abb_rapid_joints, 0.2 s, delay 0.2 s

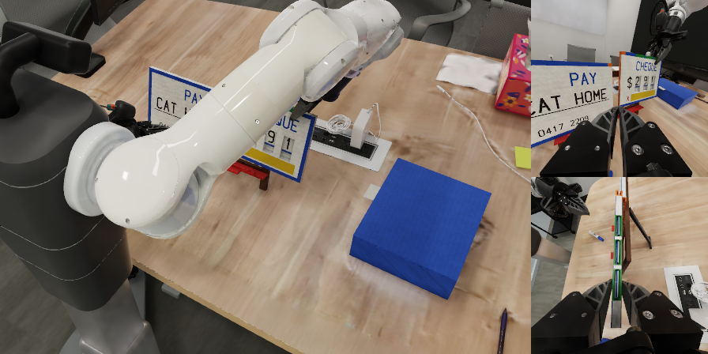R joints -150 66 106 -60 89 -6 80, 463 -206 232, -25 47 -85, 96 -1 -29, 12. L joints 2 -31 55 -138 -63 -31 50, 337 41 175, 77 -56 -30, -54 -83 16, 0. Camera -346 -552 1009, 59 31 -74, 47 -88 0
T_ROB_R: MoveAbsJ [-149.6,66.3,106.0,-59.8,89.1,-5.5,79.8], vmax, fine, tool0;
T_ROB_R: g_MoveTo 11.9;
T_ROB_L: MoveAbsJ [2.4,-31.2,54.8,-137.7,-63.4,-31.1,49.8], vmax, fine, tool0;
T_ROB_L: g_MoveTo 0.0;

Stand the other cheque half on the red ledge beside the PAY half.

T_ROB_R: MoveAbsJ [-152.5,68.3,106.6,-57.5,89.1,-5.8,79.3], vmax, fine, tool0;
T_ROB_R: g_MoveTo 0.0;
